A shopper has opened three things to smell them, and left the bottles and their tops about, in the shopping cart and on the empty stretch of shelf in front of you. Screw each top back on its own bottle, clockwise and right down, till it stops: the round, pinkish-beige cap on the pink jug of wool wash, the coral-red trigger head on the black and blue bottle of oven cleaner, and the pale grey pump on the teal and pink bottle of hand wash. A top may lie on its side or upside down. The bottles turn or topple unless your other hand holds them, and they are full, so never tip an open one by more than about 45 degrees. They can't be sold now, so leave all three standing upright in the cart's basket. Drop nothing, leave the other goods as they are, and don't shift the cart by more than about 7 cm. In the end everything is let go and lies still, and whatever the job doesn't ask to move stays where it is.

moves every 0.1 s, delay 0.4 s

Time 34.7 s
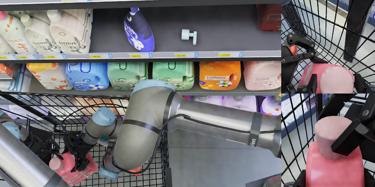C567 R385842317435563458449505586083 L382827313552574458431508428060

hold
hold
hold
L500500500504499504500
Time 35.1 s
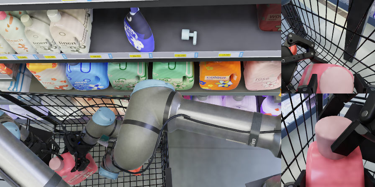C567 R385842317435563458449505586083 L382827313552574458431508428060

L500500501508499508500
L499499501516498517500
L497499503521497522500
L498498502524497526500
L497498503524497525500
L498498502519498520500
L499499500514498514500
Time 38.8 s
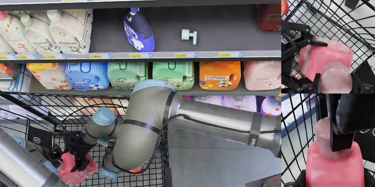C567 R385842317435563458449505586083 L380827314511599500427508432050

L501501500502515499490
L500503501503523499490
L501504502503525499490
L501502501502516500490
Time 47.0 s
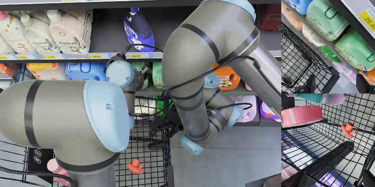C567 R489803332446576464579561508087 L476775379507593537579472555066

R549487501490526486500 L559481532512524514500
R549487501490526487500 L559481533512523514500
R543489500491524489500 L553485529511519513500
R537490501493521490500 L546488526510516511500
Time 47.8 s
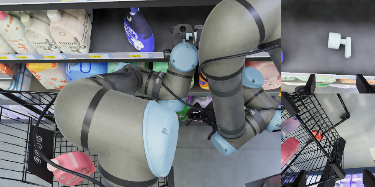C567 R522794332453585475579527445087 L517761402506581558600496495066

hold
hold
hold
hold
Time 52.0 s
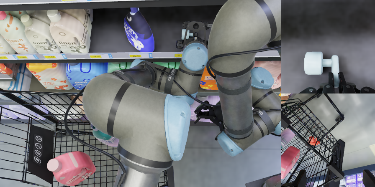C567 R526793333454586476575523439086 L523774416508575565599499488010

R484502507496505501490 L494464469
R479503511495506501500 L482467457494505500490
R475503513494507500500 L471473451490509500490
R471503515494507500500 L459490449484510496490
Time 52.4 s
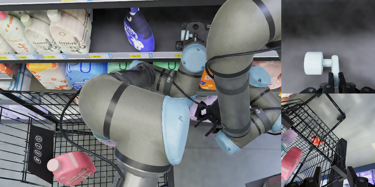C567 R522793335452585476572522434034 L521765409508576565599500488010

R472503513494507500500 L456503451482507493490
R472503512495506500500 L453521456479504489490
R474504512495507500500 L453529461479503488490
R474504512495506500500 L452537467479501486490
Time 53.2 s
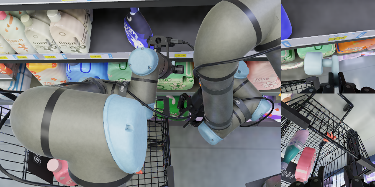C567 R504795344448581474560514421034 L496768379529590531595477479010

R468504512 L453540470482495483490
R464504512499500501500 L454539469482493482490
R462504512500499502500 L454539469483492482490
R454505513502495503500 L454539467483491481490
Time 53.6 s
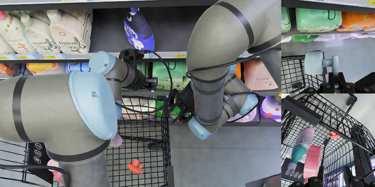C567 R494796349445579473556510418034 L478782369547588510588454490010

R448505512504492504500 L455538467484491481490
R446505510506490504500 L461533470487491482490
R449505507507490504500 L467528474489492484490
R464505504505492503500 L480518483493494489490
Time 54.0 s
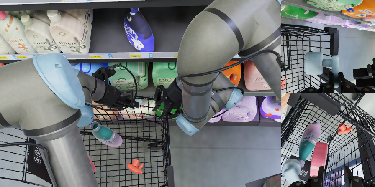C567 R477797354444578472558513420034 L459798356568573496573433513010

R477504502503495502500 L488511490496497494490
R492503500 L496504496
R496502500 L498502498
R500502500
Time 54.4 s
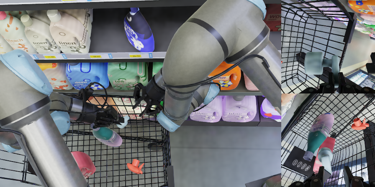C567 R462798357443577471566521428034 L449807348580559494558424528010

hold
hold
R498505498501499500500
R495509496502498501500
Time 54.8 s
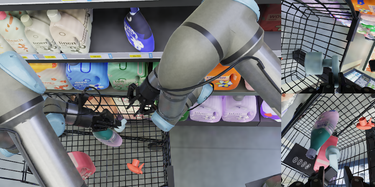C567 R460799357443577471567522429034 L448808347581558495557423529010

R488516493503497502500
R484521491503497502500
R482525490503497502500
R482524491
R484521492
R486518493
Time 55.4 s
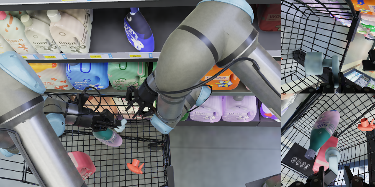C567 R456803355443577471568526432034 L448808347581558495557423529010

R491513495
R494508497
R497503498
R499502499
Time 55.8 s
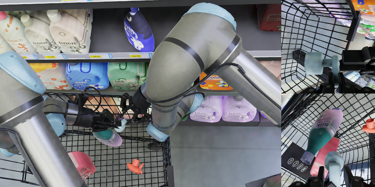C567 R450812352442577472569527433034 L448808347581558495557423529010

hold
hold
hold
R499500500500500500466
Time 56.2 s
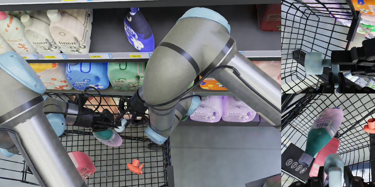C567 R449813351442577472569527433034 L448808347581558495557423529010

R500500500500500500466
R500500500500500500468
R500500500500500500481
R500500500500500500482
R500500500500500500482
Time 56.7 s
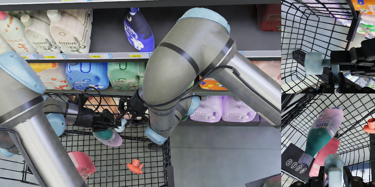C567 R449813351442577472569527433018 L448808347581558495557423529010

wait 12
L500499500500500500514
L500499500500500500513
L500500500500500500513
L499500501500500500506
hold
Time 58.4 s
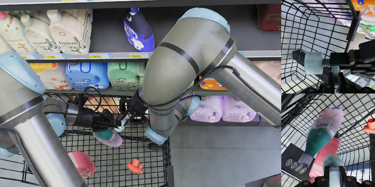C567 R449813351442577472569527433018 L448808347581558495557423529013

hold
hold
hold
hold
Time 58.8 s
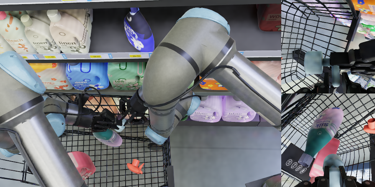C567 R449813351442577472569527433018 L448808347581558494557423529023

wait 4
L497497500
L493495500
R501499500 L484488501
R501498501 L478484502
R502492502501498499490 L464478504497497500500
R501485504502497498490 L455476504494494501500
R485479501509487491490 L447491506478480502500
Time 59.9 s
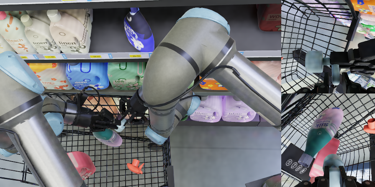C567 R449814351442577472569527433018 L445805347581558494557423529023

R469478497514479485490 L447508507464469502500
R453474492519469480490 L454527507454462502500
R452474491520467480490 L462534506455463501500
R451471489521463480490 L474539505462471502500
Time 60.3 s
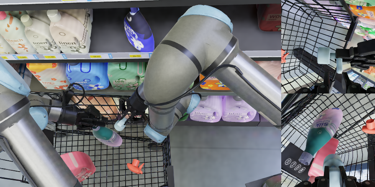C567 R447809351451582471577526441018 L428800349581558497552430549023

R452471488521462480490 L479539505469478502500
R456480487520461480490 L485543503475486502500
R460491487519461480490 L487546503477488503500
R477512492512475487490 L492537502483493503500
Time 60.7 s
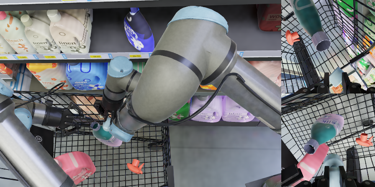C567 R433801348481596478597514478018 L416810351581559501524466591023

R492527496505488494490 L496524502489497503500
R503528500 L500511500495499501500
R501518500 L500506500
R500507501 L501502499
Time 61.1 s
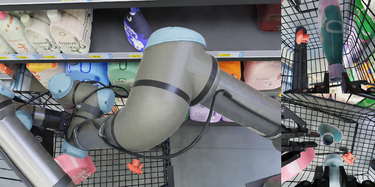C567 R418799344511599500596490525017 L410826352578562495509496599023

R500504500
hold
hold
hold
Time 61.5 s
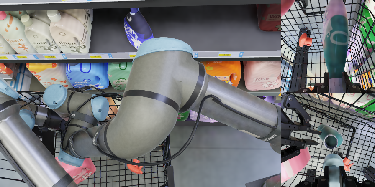C567 R419805344511599500596489526017 L410828352578562494509499600023

hold
L501500500500500500540
L500500500500500500540
L500500500500500500540
L500500500500500500540
L500500500500500500534
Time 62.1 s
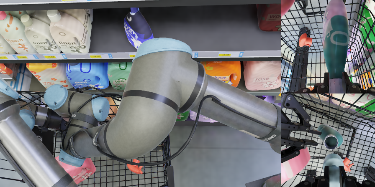C567 R419805344511599500596490526017 L410829352578562494509499600023

L500500500500500500522
L500500500500500500510
hold
hold
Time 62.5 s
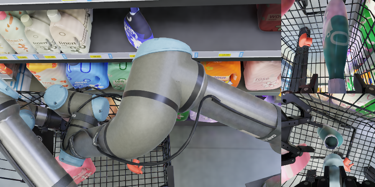C567 R419805344511599500596490526017 L410829352578562494509499600075

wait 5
L503504500500501500500
L505507501500502500500
L510514502500504500500
L513518502501505500500
L517521501501505500500
L516520500501504500500
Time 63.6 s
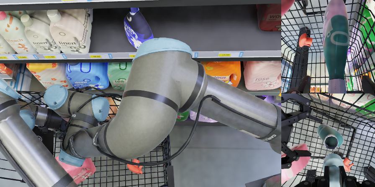C567 R419805344511599500596490526017 L411830352578562493510499600081

L515517500
L513515500500502500500
L509510500
L506506500
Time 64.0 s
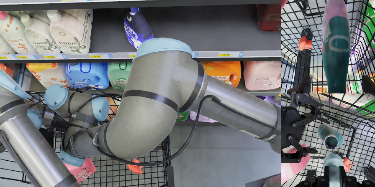C567 R419805344511599500596490526017 L417837353578562489516499599081

L502502500
hold
hold
hold
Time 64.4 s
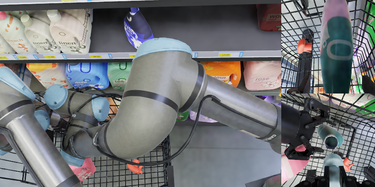C567 R419805344511599500596490526018 L420841352577562488517499599081

L500500500500500500460
L500500500500500500460
L500500500500500500460
L500500500500500500460
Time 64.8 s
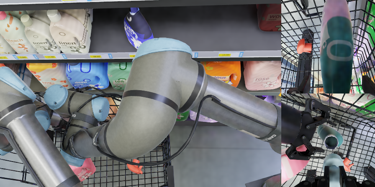C567 R419805344511599500596490526018 L421841352577562488517499599081

L500500500500500500460
L500500500500500500460
L500500500500500500460
L500500500500500500460
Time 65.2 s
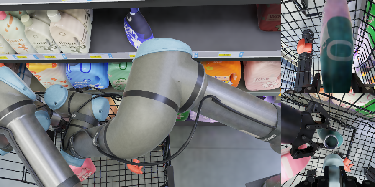C567 R419805344511599500596490526018 L421841352577562488517499599046

hold
hold
hold
hold
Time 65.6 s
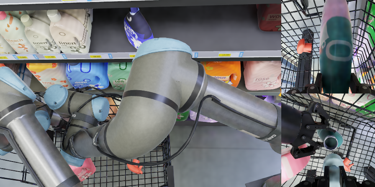C567 R419805344511599500596490526018 L421841352577562488517499599045

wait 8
R498501504500502500490
R497501508500503500490
R494503516501506500490
R492505520501507500490
R493508518501507500490
R496510513500504499490
R499511506
R500511503
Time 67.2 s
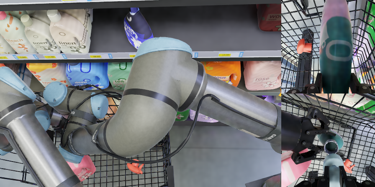C567 R417806350510599500598490519018 L421841352577562488517499599045

R501511500
R501511500
R501511501
R501512500
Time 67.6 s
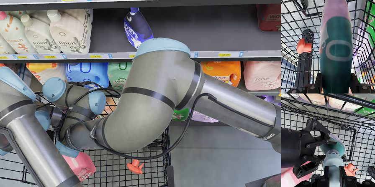C567 R416810352511599499598489517018 L421841352577562488517499599045

R500509500
R500507500
R500503500
hold
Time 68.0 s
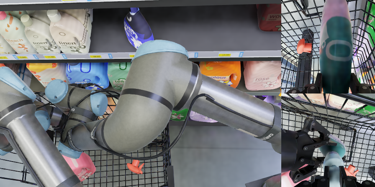C567 R417814352512599500598489517018 L421841352577562488517499599045

hold
hold
hold
hold
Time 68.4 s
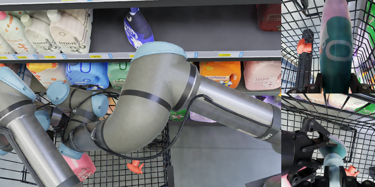C567 R417816352512599500598489517018 L421841352577562488517499599045

R499501500501505501490
R499502500501510501490
R499502500502518500490
R499501500502522500490
R499501500503521500490
R499501499502517500490
R499501499502514500490
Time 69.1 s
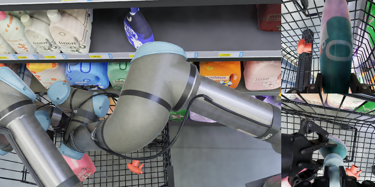C567 R417816352511599500599489506018 L420841352577562488517499599045

R500501499502514500490
R500501499502514500490
R500501499502514500490
R500501499501515500490
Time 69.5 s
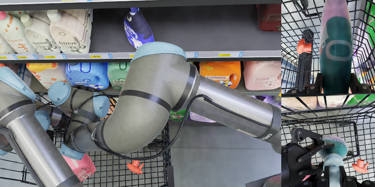C567 R417817352511599500597489480017 L420841353577562488517498599045

R500501499501515500490
R500501499501514500490
R500501499502514500490
R500501499502514500490
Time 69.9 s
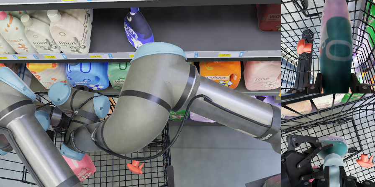C567 R417817352511599500592490462017 L420841353577562488517498599045

R500501499502515500490
R500501499501514500490
R500501499501514500490
R500501499501514500490
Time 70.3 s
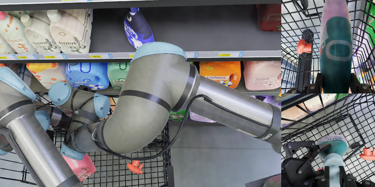C567 R417817352511599500585491448017 L420841353577562488517498599045

R500501499502515499490
R500501500502519499490
R500501500503522499490
R500501500503525500490
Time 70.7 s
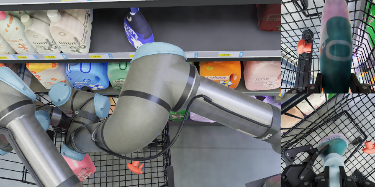C567 R416817352511599500574492433017 L420841353577562488517498599045

R500501500503525500490
R500501499502521500490
R500501499502517500490
R500501499502514500490
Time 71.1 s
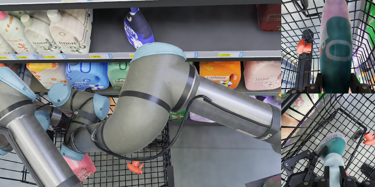C567 R416817352511599500551494414017 L420841353577562488517498599045

R500501499502514500490
R500501499501514500490
R500502499501514500490
R500502499501515500490
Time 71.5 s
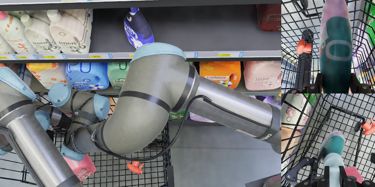C567 R416817352511599500530497405017 L420841353577562488517498599045

R500501499502515500490
R499501500502515500490
R499501500502514500490
R499501500502514500490
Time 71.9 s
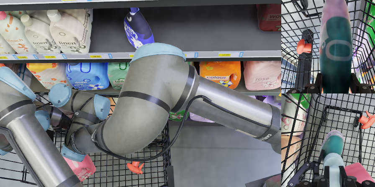C567 R417818352511599500512498401018 L420841353577562488517498599045

R499500500502514500490
R499501500502514500490
R499501500501514500490
R499501500502514500490
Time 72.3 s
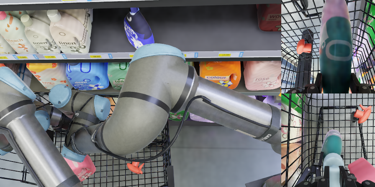C567 R417818352511599500496500400018 L420841353577562488517498599045

R499501500502515500490
R500501500502516500490
R500501500502516500490 L501500499
R500501500502517500490 L501500499
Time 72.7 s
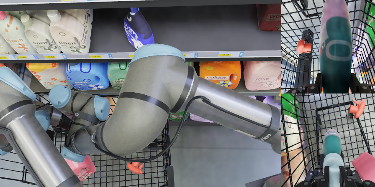C567 R417818352511599500476503403018 L420841353577562488517498599045

R500501500502517500490 L502500498
R500501500502523500490 L502500498
R501501500503527500490 L502500498
R500501500503531500490 L501500498
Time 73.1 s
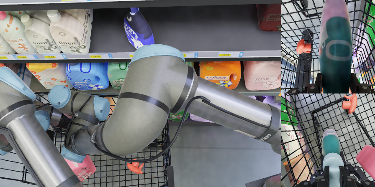C567 R416818352511599500457505410018 L420841353577562488517498599045

R501501500504531500490 L501500498
R501501500504532499490 L501500498
R500501501505542499490
R500501501503527500490
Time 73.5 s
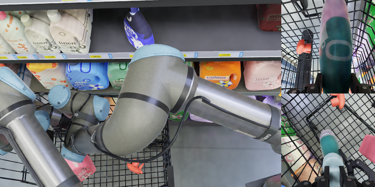C567 R416818352510599500433507426018 L420841353577562488517498599045

R499501502505542499490
R500501501503524500490
R500502501503530500490
R501502500502517500490
